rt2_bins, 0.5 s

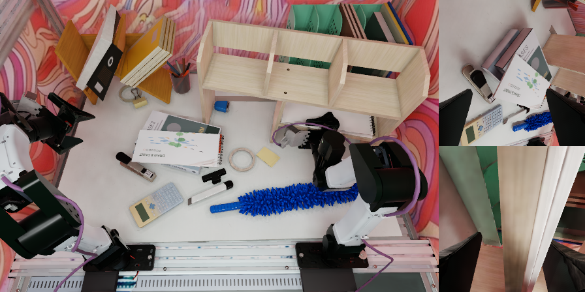R 410 -345 103, 98 -7 -21, 21 -3 98, 70. L 332 414 207, 71 -27 -65, 40 -60 70, 93. Camera -112 14 849, 50 0 -86, -1 -100 -1

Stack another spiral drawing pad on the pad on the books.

0 100 131 122 126 132 125 64 128 128 128 128 128 128 0
